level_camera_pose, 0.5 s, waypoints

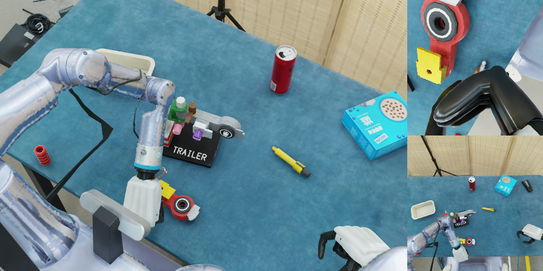R 246 1005 347, -75 65 -16, -15 7 99, 27, tips -23 94 112, -43 115 138, -31 76 72, -48 78 65, -63 79 55. L -140 1099 511, -18 94 30, -28 25 -93, 35, tips 10 92 118, 31 120 140, 28 79 84, 44 75 72, 59 76 62. Camera 1135, 0 83 55, 100 0 0
R561751337425565484485507599027t500500500i500500500m500500500r500500500l500500500 L465775378482594530472525407035t500500500i500500500m500500500r500500500l500500500

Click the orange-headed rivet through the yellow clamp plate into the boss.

R561751337425564484485507599035 L465781378482594530472524407025t499501498i500498499
